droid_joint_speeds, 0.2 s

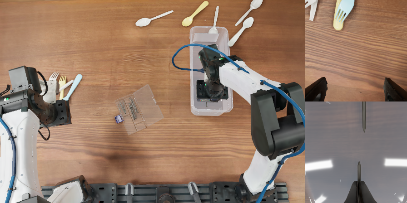R joints 16 113 68 -46 -1 18, 321 -164 16, -3 1 -100, -5 -100 -1, 2. L joints 16 75 57 -63 1 8, 228 315 146, 15 3 -99, 16 -99 0, 60. Camera 33 31 901, 30 0 -95, -2 -100 -1

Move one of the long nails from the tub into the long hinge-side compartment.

[0.02, -0.30, 0.56, -0.95, 0.00, 0.01, 1.00, 0.00, 0.00, 0.00, 0.00, 0.00, 0.00, 0.36]
